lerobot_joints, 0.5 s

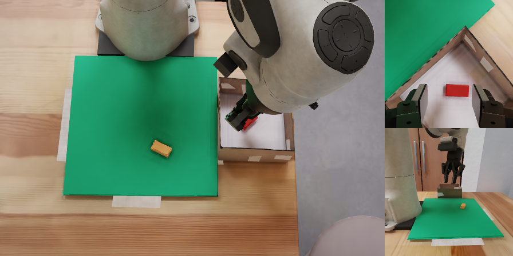R joints 9 -21 42 -170 19 137 118, 182 174 84, -16 -20 -97, -75 66 -1, 41. Camera 517 98 896, -34 -1 -94, -3 100 0
{"j1.pos": 8.9, "j2.pos": -21.0, "j3.pos": 42.1, "j4.pos": -169.6, "j5.pos": 18.8, "j6.pos": 136.6, "j7.pos": 118.3, "grip.pos": 48}

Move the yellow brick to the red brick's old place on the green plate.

{"j1.pos": -1.9, "j2.pos": -23.6, "j3.pos": 33.5, "j4.pos": -173.3, "j5.pos": 3.2, "j6.pos": 137.1, "j7.pos": 98.3, "grip.pos": 37}
